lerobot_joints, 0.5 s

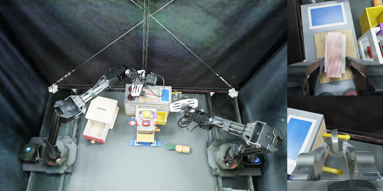R joints -32 -8 37 -59 39 -92, 308 -193 176, 73 16 -67, 21 -98 0, 29. L joints 40 30 -36 -24 75 52, 306 -12 225, -9 -50 -86, -98 19 0, 37. Camera -214 14 1245, 44 -1 -90, 2 -100 2
{"right_j1.pos": -32.2, "right_j2.pos": -7.7, "right_j3.pos": 37.3, "right_j4.pos": -58.9, "right_j5.pos": 38.5, "right_j6.pos": -92.2, "right_grip.pos": 45, "left_j1.pos": 40.3, "left_j2.pos": 30.0, "left_j3.pos": -35.9, "left_j4.pos": -23.5, "left_j5.pos": 75.5, "left_j6.pos": 52.1, "left_grip.pos": 57}

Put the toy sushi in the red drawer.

{"right_j1.pos": -27.6, "right_j2.pos": -15.5, "right_j3.pos": 37.8, "right_j4.pos": -51.4, "right_j5.pos": 47.5, "right_j6.pos": -91.6, "right_grip.pos": 46, "left_j1.pos": 40.4, "left_j2.pos": 28.9, "left_j3.pos": -41.9, "left_j4.pos": -23.7, "left_j5.pos": 85.0, "left_j6.pos": 54.9, "left_grip.pos": 0}
